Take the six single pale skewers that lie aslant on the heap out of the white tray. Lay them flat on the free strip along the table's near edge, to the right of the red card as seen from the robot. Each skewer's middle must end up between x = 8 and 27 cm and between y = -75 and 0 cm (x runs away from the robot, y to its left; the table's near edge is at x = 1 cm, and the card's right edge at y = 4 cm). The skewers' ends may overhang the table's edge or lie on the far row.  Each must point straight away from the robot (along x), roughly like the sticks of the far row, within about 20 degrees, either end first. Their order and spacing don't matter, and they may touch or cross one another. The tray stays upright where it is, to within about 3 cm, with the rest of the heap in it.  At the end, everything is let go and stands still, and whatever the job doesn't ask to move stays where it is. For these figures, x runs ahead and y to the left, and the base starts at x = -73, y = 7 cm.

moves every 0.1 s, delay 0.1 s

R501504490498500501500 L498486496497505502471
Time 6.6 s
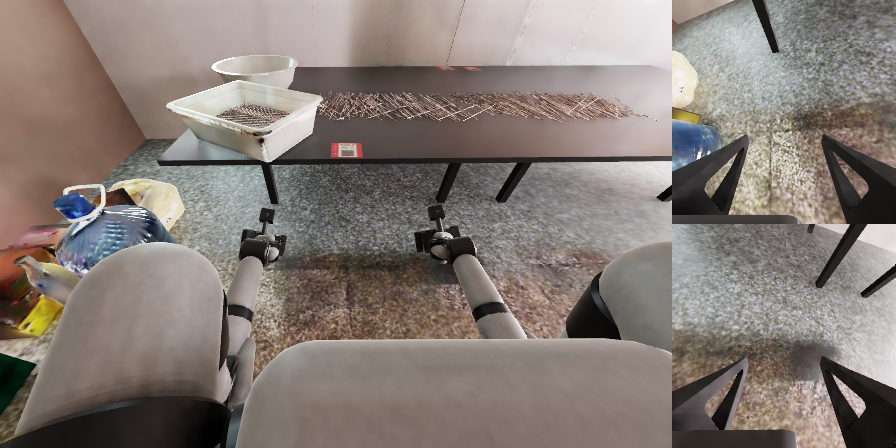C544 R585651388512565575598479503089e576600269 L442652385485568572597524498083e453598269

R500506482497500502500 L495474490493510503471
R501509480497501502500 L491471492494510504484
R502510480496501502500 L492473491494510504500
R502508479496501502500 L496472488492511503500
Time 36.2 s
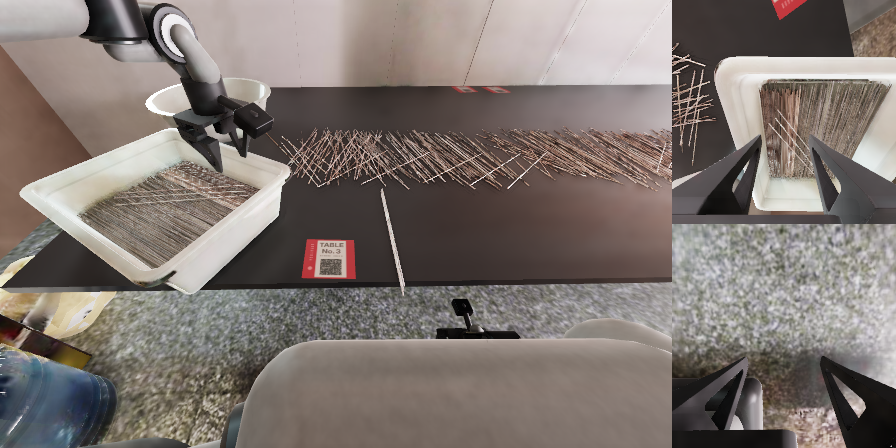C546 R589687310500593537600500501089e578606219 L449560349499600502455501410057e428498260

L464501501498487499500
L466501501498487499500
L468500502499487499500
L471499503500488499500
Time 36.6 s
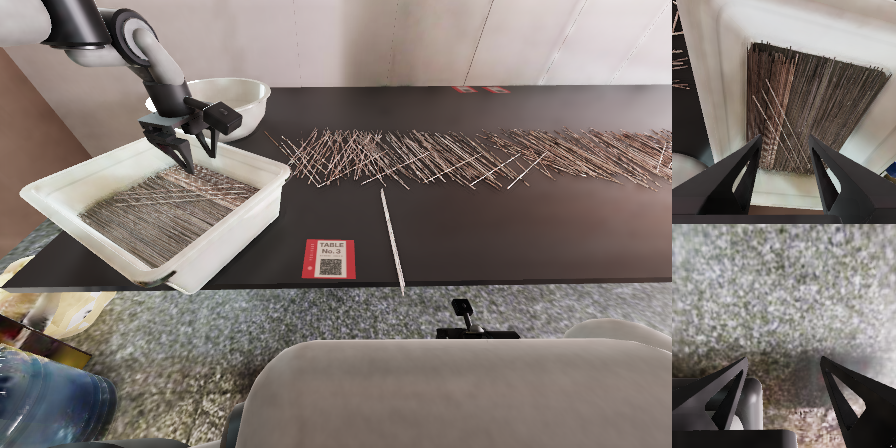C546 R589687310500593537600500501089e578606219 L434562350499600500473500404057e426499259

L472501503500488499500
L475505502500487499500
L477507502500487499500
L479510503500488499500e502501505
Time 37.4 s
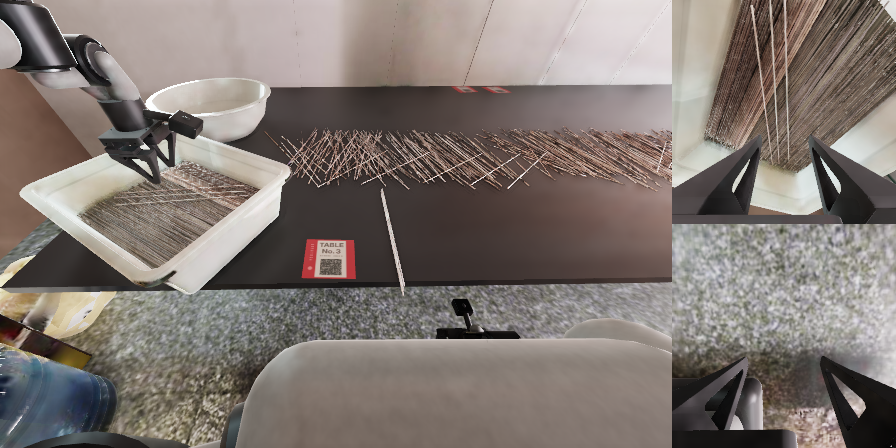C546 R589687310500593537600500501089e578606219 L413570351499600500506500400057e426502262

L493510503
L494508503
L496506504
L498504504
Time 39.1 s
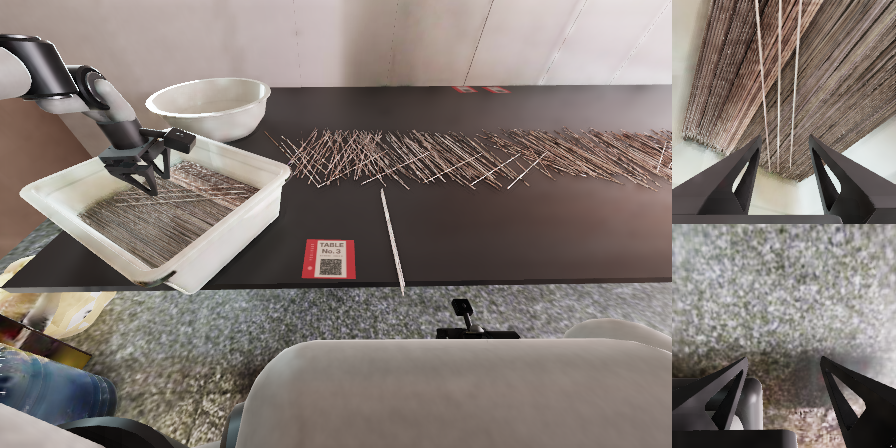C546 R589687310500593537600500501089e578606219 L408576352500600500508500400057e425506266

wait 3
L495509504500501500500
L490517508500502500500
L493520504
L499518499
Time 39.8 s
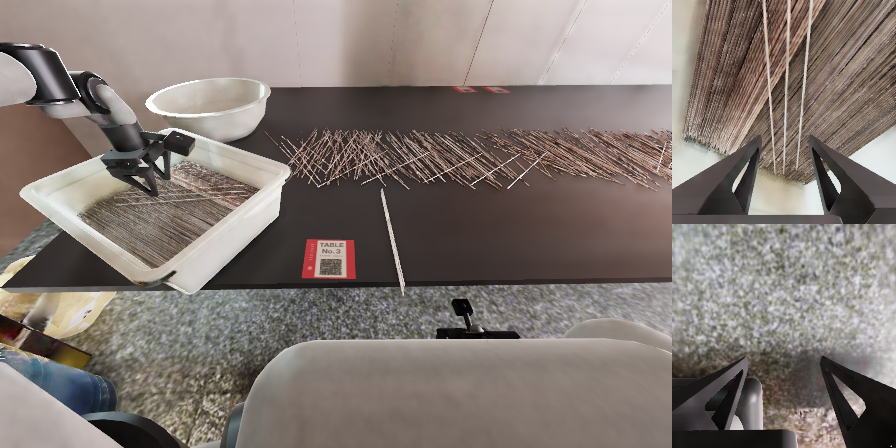C546 R589687310500593537600500501089e578606219 L405581354500600500506500400057e425507268

L501511499
L500509499
L500508498
L500508498
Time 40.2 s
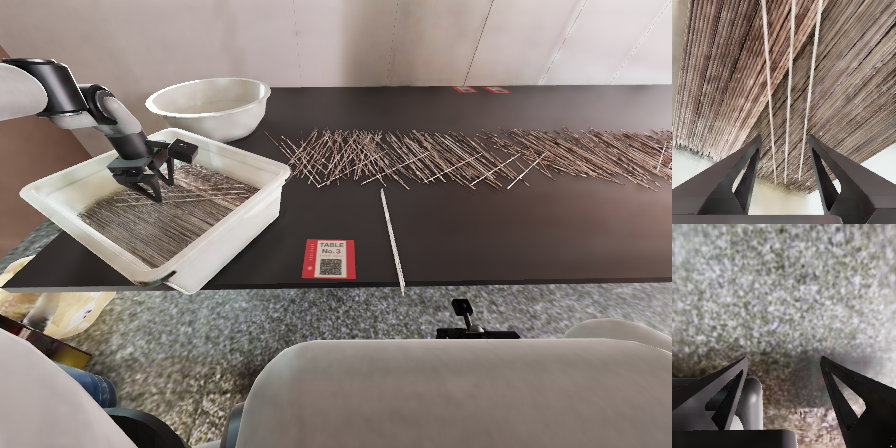C546 R589687310500593537600500501089e578606219 L405584355500600501506501400057e425509269

L499505498499500500491
L500504498499501500491
L500503498499500500482
L499502498499500500482
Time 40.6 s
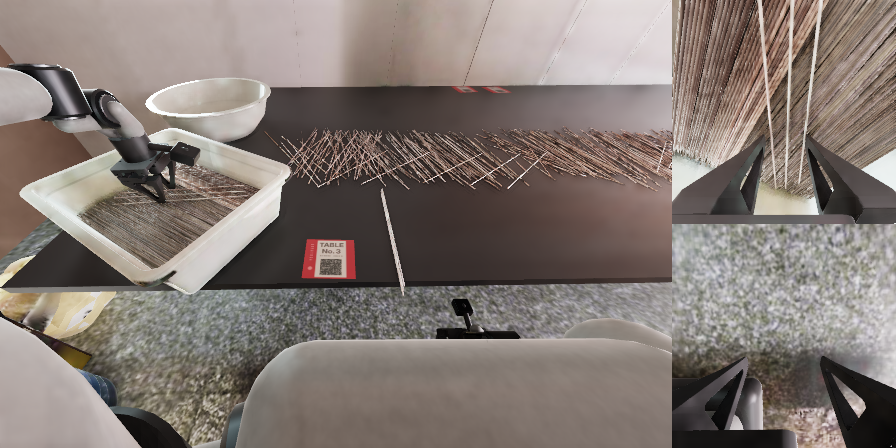C546 R589687310500593537600500501089e578606219 L406585355500600501505501400037e425509269

L499501498499500500482
L498502497499499501482
L499501498500500500483
L500501498499500500488
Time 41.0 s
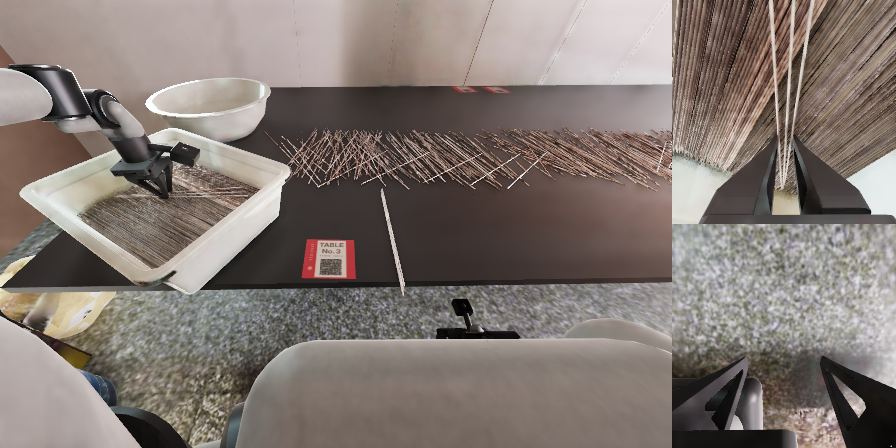C546 R589687310500593537600500501089e578606219 L405585355500600500505500400010e425509269

L500500499500499500491
L500500499500500500495
L500500499500500500495
L500501500500500500495
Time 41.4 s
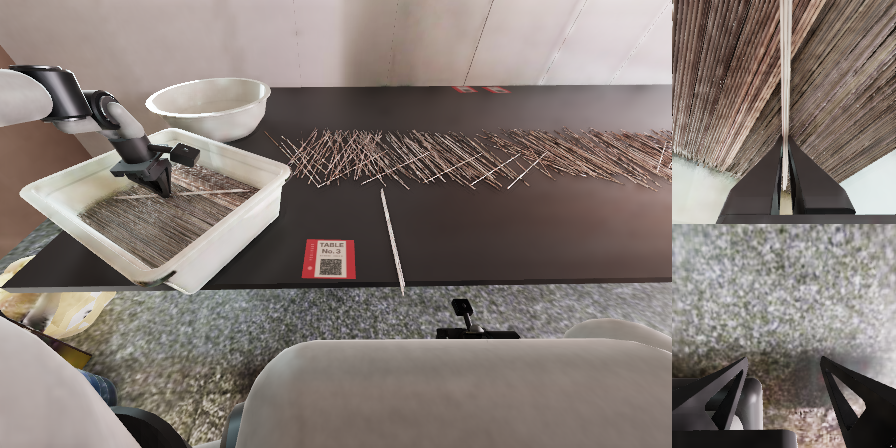C546 R589687310500593537600500501089e578606219 L405585354500600500505500400006e425508269

L501494500
L500487500
L500468500
L501451501
L500441503
L499441503
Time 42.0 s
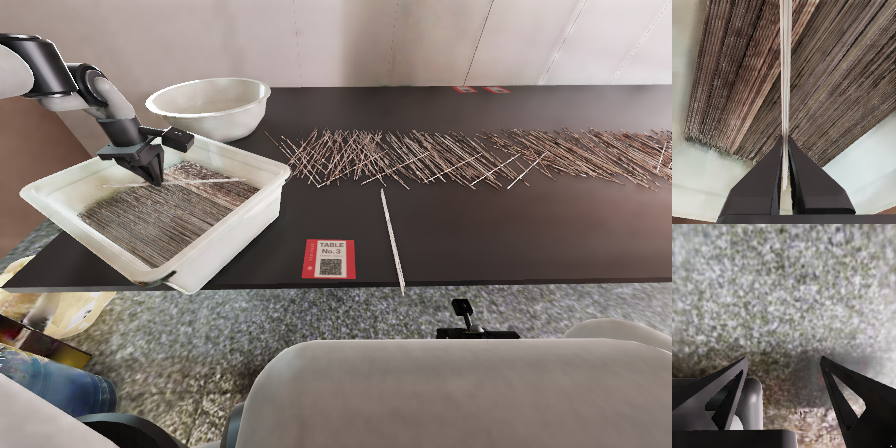C546 R589687310500593537600500501089e578606219 L406570354499600499504499400006e426505267

L499466501
L500488501
hold
hold
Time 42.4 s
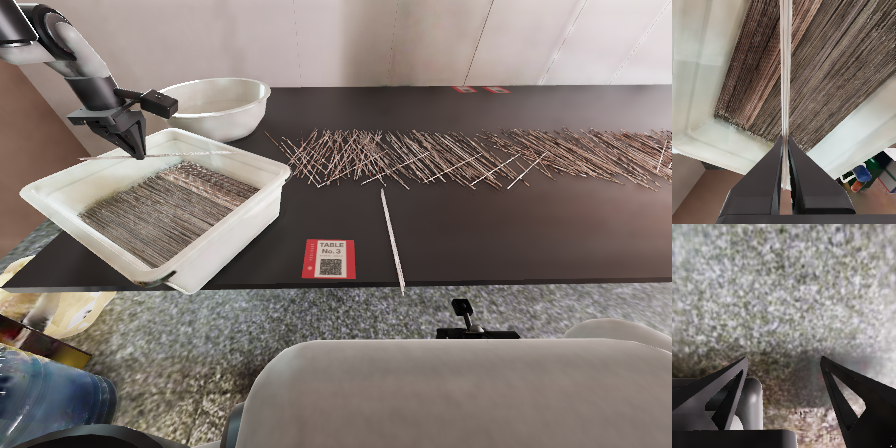C546 R589687310500593537600500501089e578606219 L405561355499600501505501400006e427502266

L502500500
L502500500
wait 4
L515499500500503500495
L530499499499505500495
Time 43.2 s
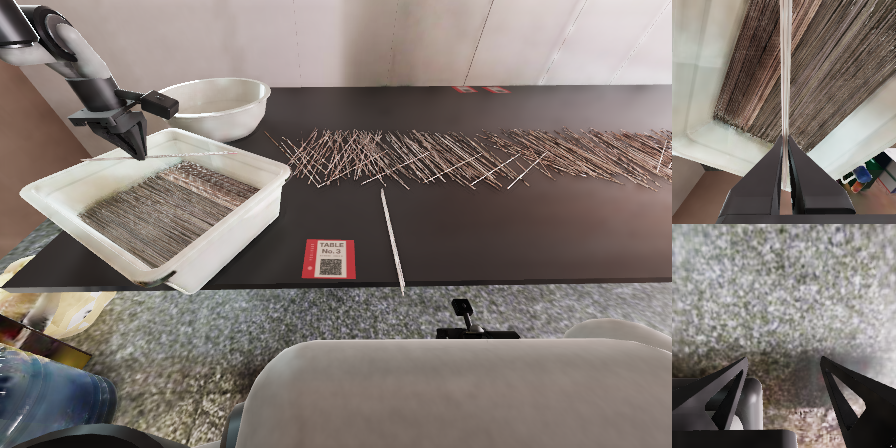C546 R589687310500593537600500501089e578606219 L407562354500600500504500400006e427502265

L537499499500508500495
L535496500502510500495
L535497500502511500495
L534497500501510500495
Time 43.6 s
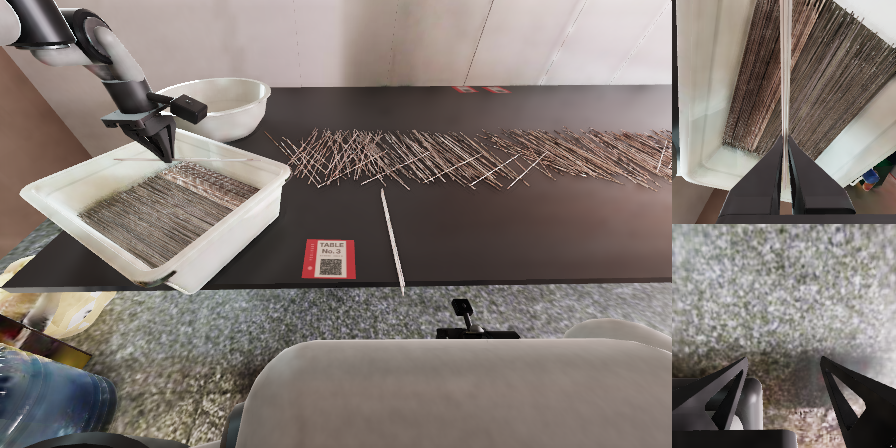C546 R589687310500593537600500501089e578606219 L424562353500600498488498401006e427500263

L534497500501510500495
L535498501502511501495
L537499501502512500495
L538498501501512500495
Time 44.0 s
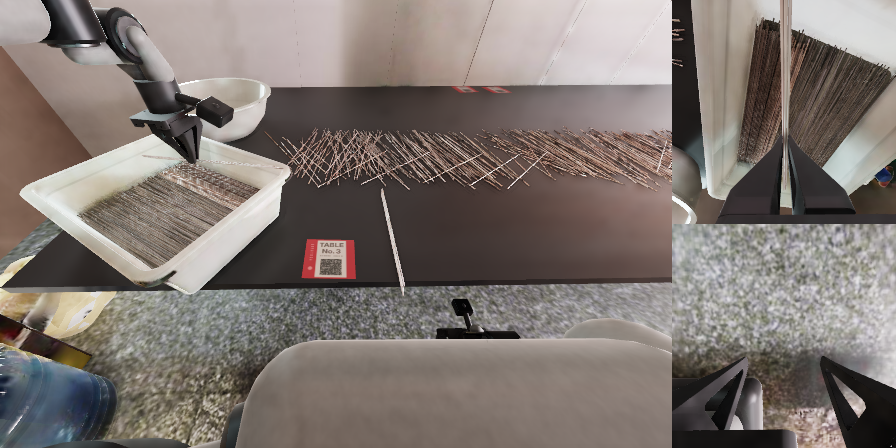C546 R589687310500593537600500501089e578606219 L435562352500600499475499403006e428499263

L537498501501512500495
L538499500501512500495
L538499500501511500495
L539499500502512500495
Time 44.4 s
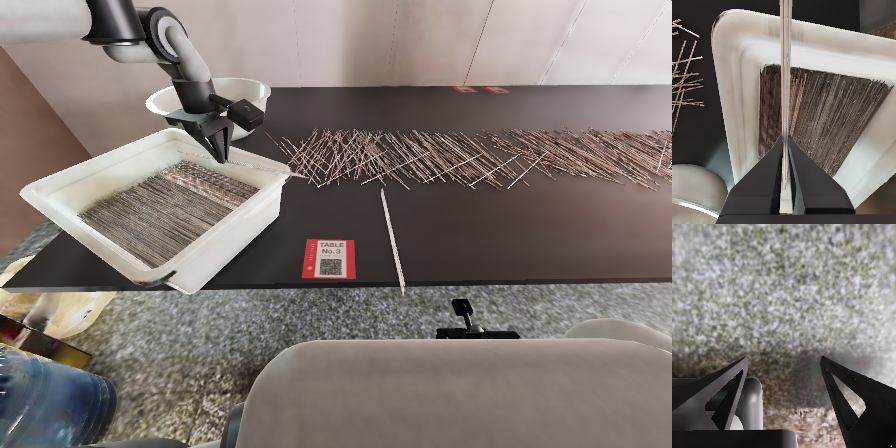C546 R589687310500593537600500501089e578606219 L450562352499600498460498408006e430498265

L539499500502512500495
L538499500501512500495
L538499501501512500495
L539498501501512500495
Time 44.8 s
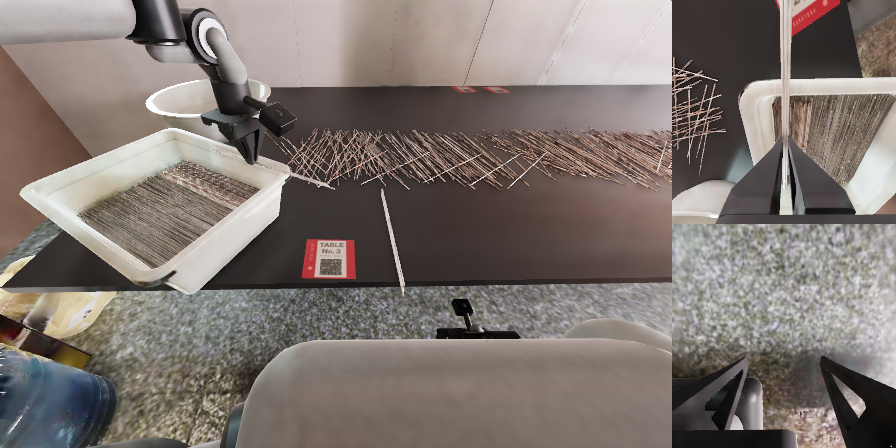C546 R589687310500593537600500501089e578606219 L464562351499600498446498416006e432497268

L540497501502512500495
L540496501502512500495
L539498501502512499495e514495511
L538499501502512499495e514496512
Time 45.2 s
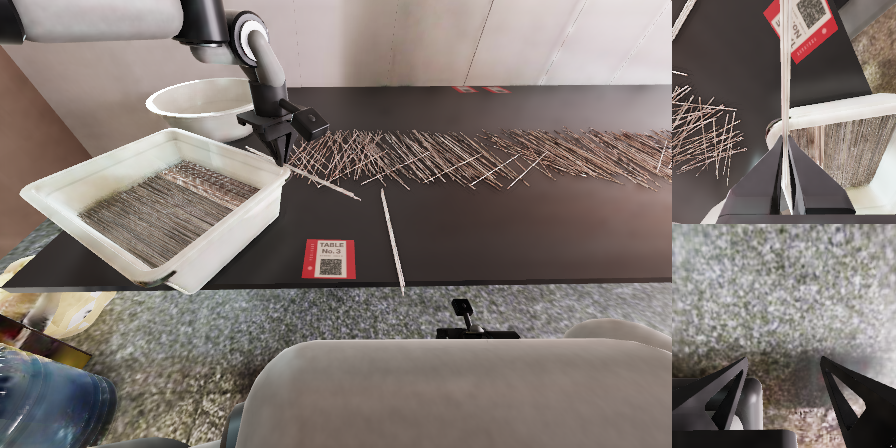C546 R589687310500593537600500501089e578606219 L479562351499600499433498426006e436497273

L536501501502512500495
L534503501502511500495
L535505501502512499495
L534507501501512499495
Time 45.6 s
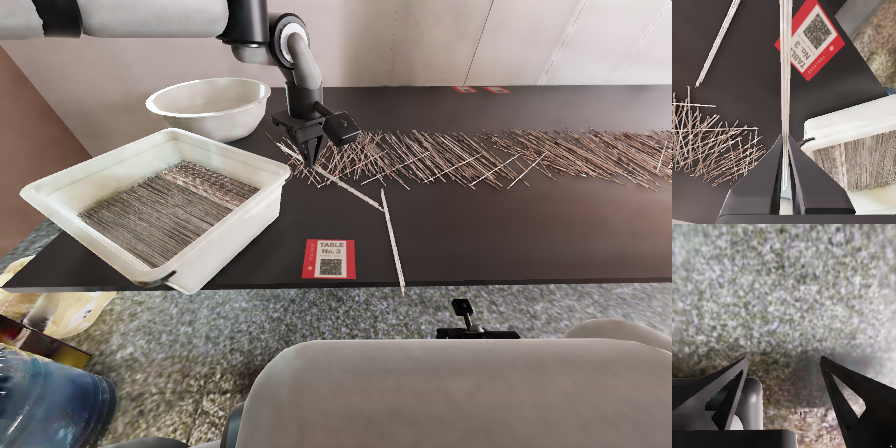C546 R589687310500593537600500501089e578606219 L493563350499600499422499437006e441497278

L534510501501512500495
L534510502502512500495
L532512503502511499495
L531513502501511499495
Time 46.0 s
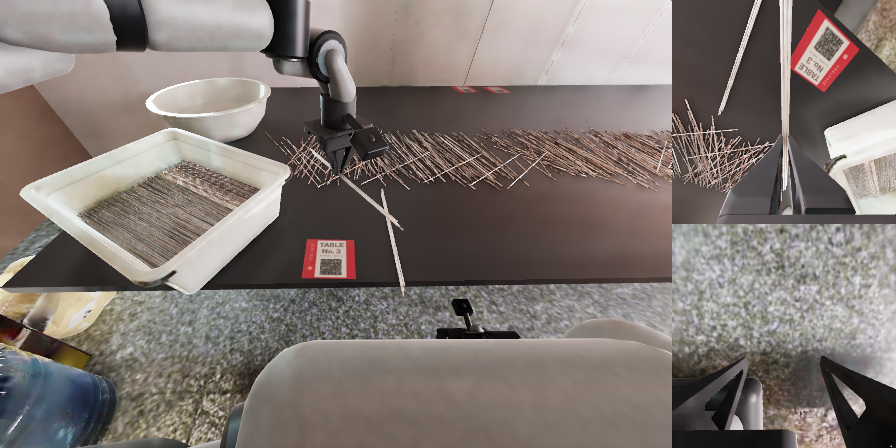C546 R589687310500593537600500501089e578606219 L505568349499600499413499451006e446500285

L532515501501511499495
L534516502501511499495
L535517501501511499495
L535518501501512499495
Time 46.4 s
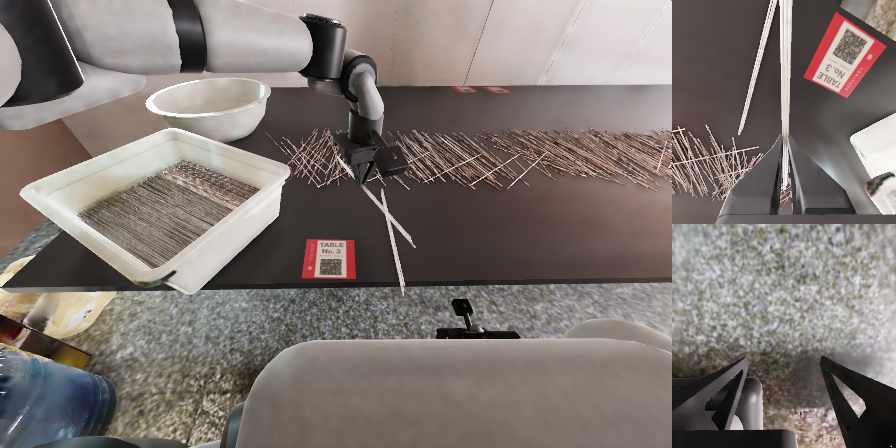C546 R589687310500593537600500501089e578606219 L517575349499600499406499465006e452504292

L534517501502512499495
L534517501502511499495
L535517500501511499495
L534516500501511499495
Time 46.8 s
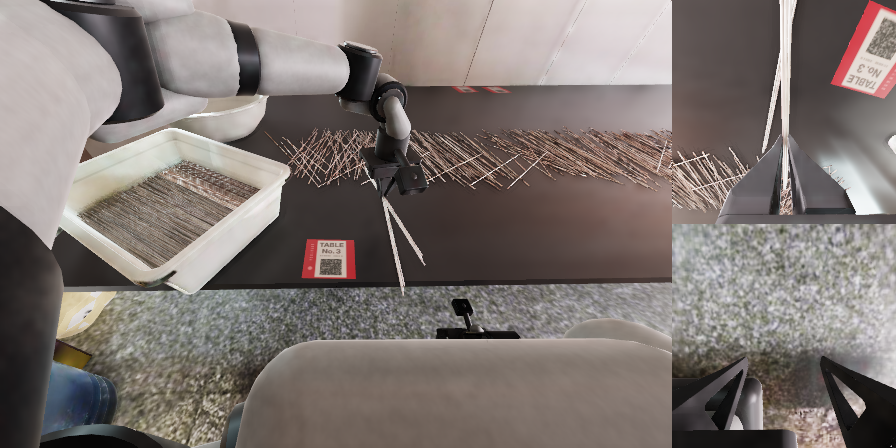C546 R589687310500593537600500501089e578606219 L530582349498600500402498481006e459509298

L523510501501507499495
L519509501501507498495
L518509503501509498495
L513508502500506499495
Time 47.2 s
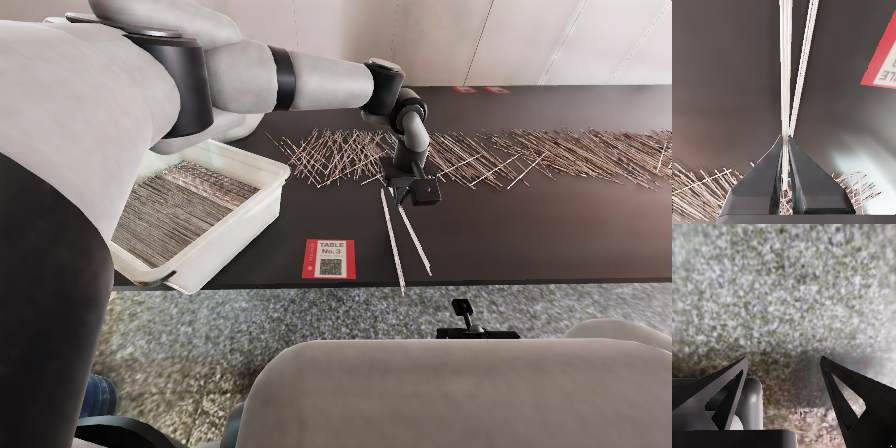C546 R589687310500593537600500501089e578606219 L537587349499600500400499493006e465514302

L511508500500505499495
L509508502501505499495
L507508502501504499495
L506507501
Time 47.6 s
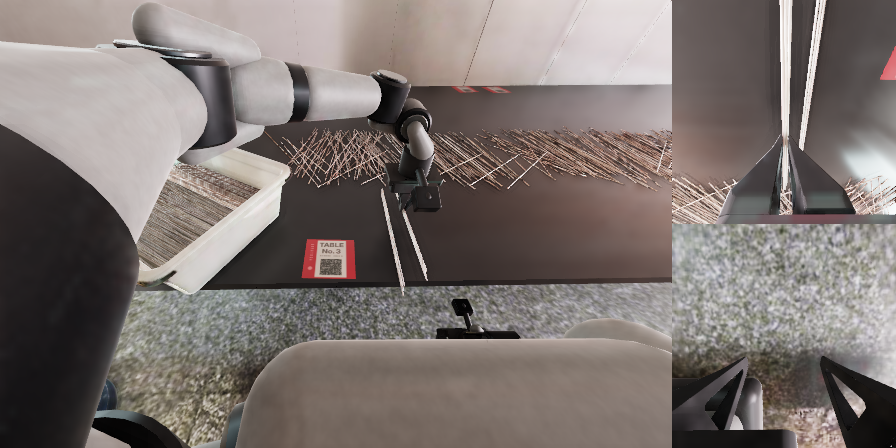C546 R589687310500593537600500501089e578606219 L540591348499600499400499499006e468517304

L504507502
L503508503
L503507503
L503508502
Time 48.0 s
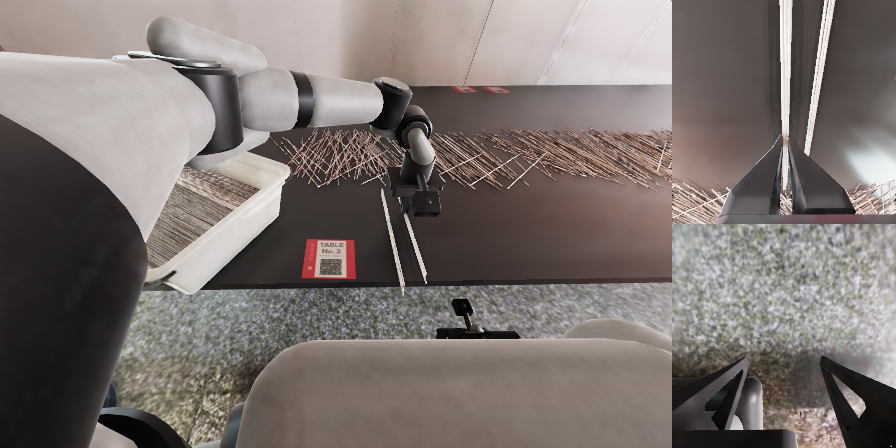C546 R589687310500593537600500501089e578606219 L541593348500600499400500500006e469519304

L502508502
L501506502
L501503502
L501502502
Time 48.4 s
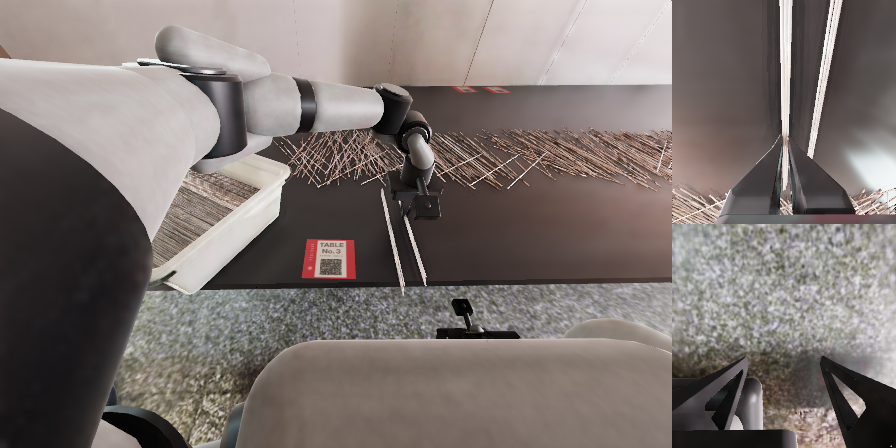C546 R589687310500593537600500501089e578606219 L542595348500600499400500501006e470520305

L501502502
L500502502
L501502502
hold
hold
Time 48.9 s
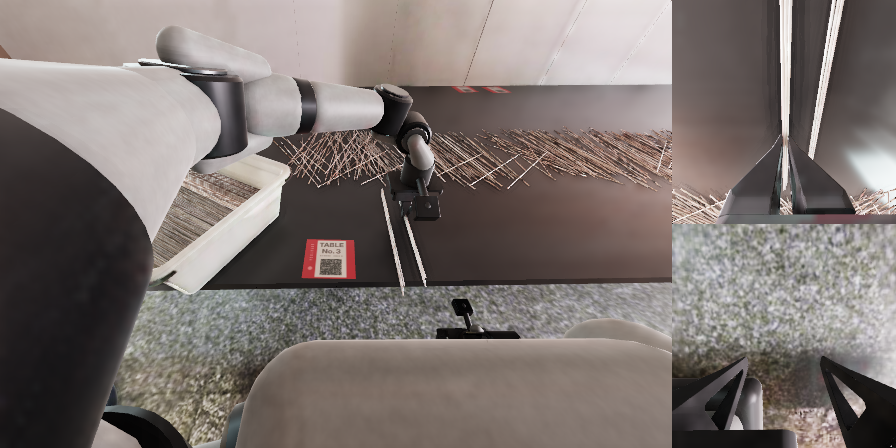C546 R589687310500593537600500501089e578606219 L542595348500600500400500501006e470520305

hold
hold
L499500500500500500517
L500500500500500500517
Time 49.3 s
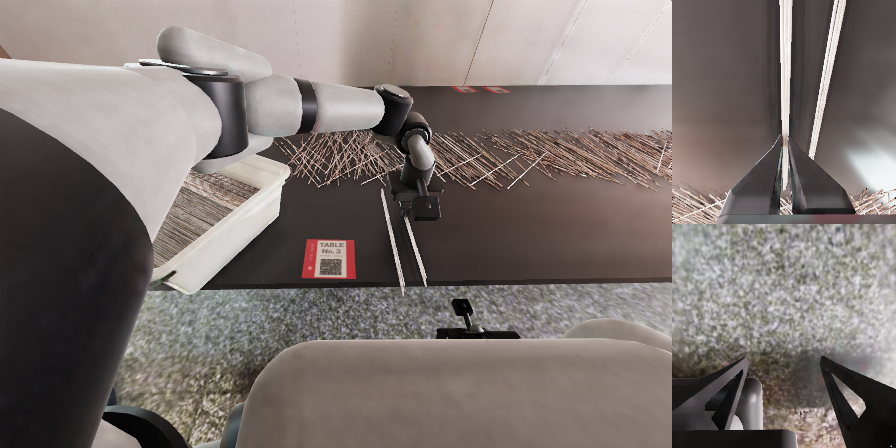C546 R589687310500593537600500501089e578606219 L542595349500600500400500500008e470520305

L500500500500500500513
hold
hold
hold
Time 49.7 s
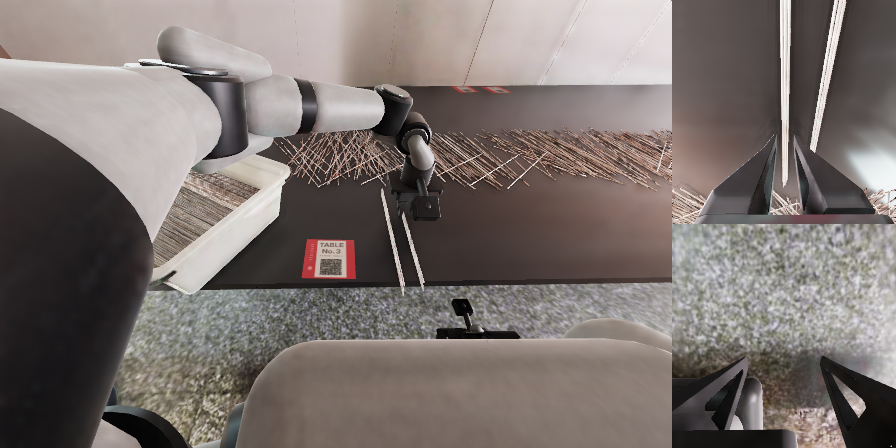C546 R589687310500593537600500501089e578606219 L542595349500600500400500501021e470520305

hold
L500489500500500500514
L500478500500500500514
L500462499500500500523
L500449501501500500517
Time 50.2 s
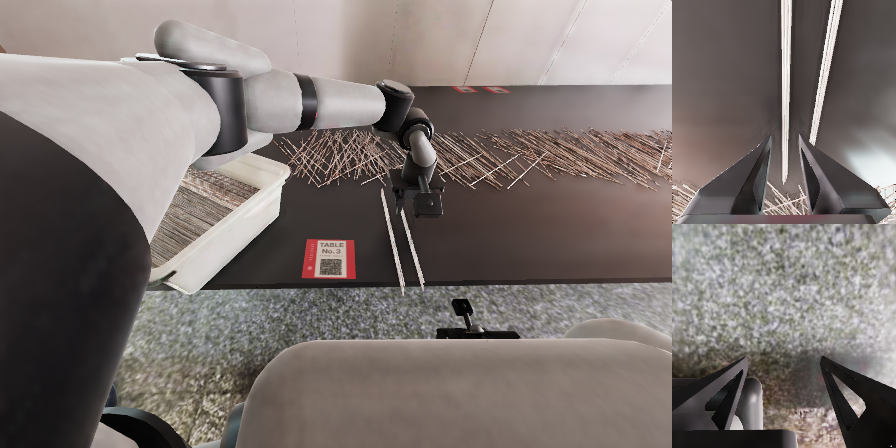C546 R589687310500593537600500501089e578606219 L542589349500600499400500499041e470517304

L500446500501501500509
L500448499
L499469499
L499488499
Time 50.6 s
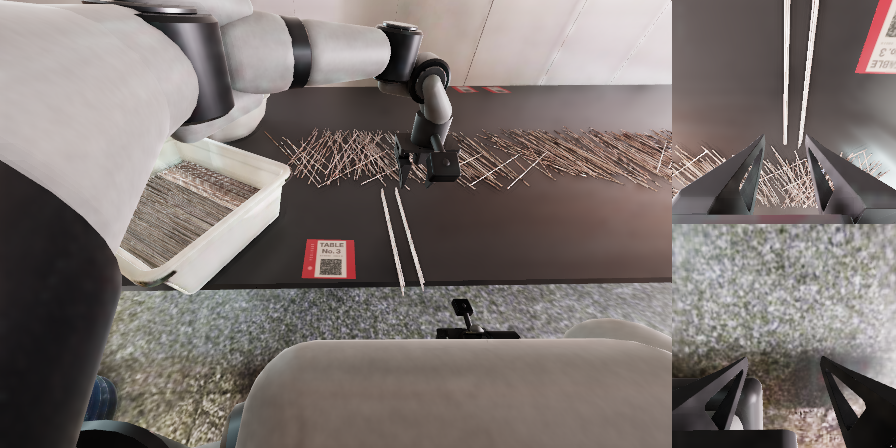C546 R589687310500593537600500501089e578606219 L543571349501600501400501500049e469510301

L498498499e502496498
L498500498e502496498
hold
L502496498
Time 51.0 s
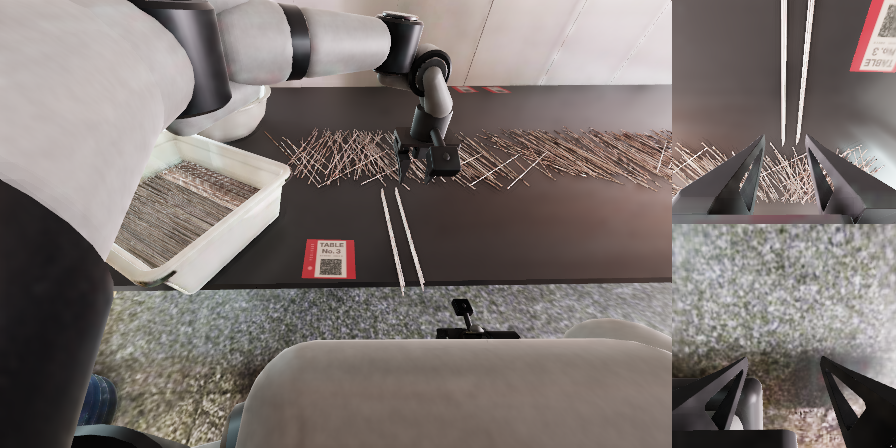C546 R589687310500593537600500501089e578606219 L542571349499600500400499499049e470509301

L502497499
L501498499
hold
hold
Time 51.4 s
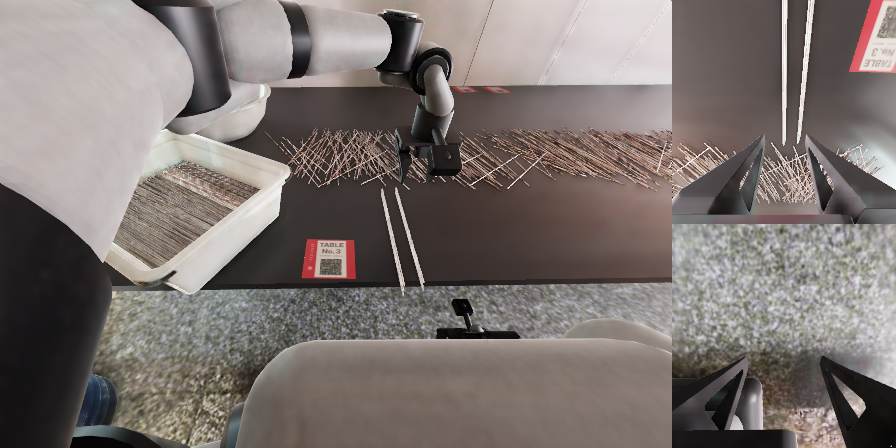C546 R589687310500593537600500501089e578606219 L542571348500600500400500500049e470508301

hold
hold
hold
hold
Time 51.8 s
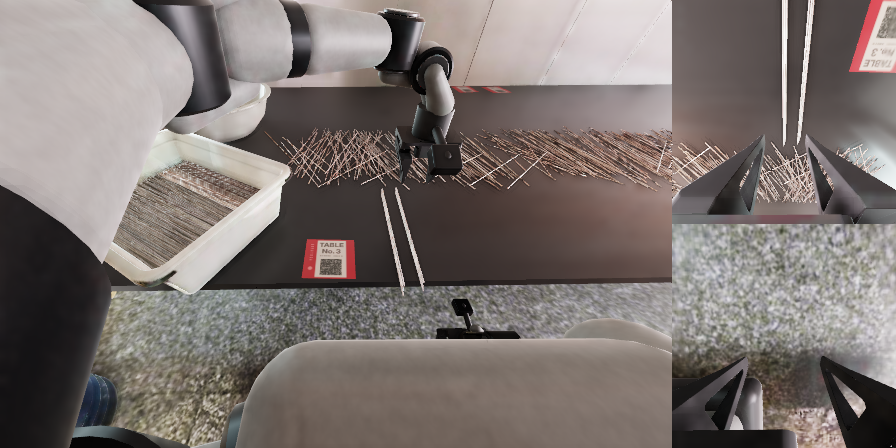C546 R589687310500593537600500501089e578606219 L542571348500600500400500500049e470508301

hold
hold
hold
hold
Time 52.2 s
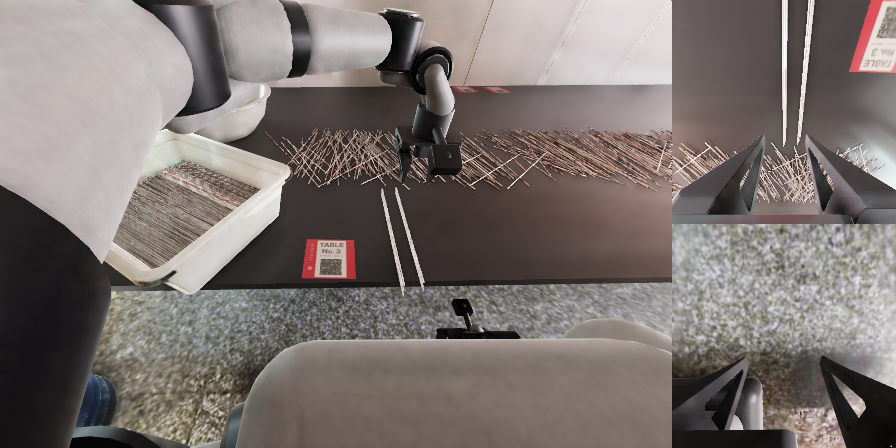C546 R589687310500593537600500501089e578606219 L542571348500600500400500500049e470508301

hold
hold
hold
hold
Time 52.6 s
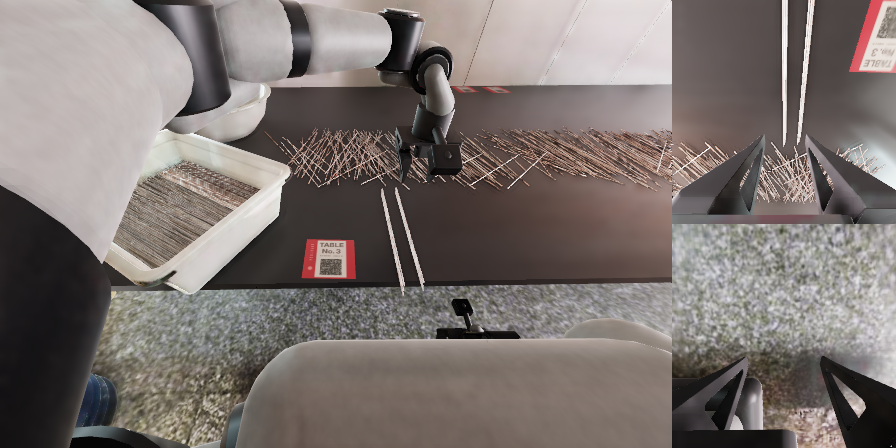C546 R589687310500593537600500501089e578606219 L542571348500600500400500500049e470508301

done
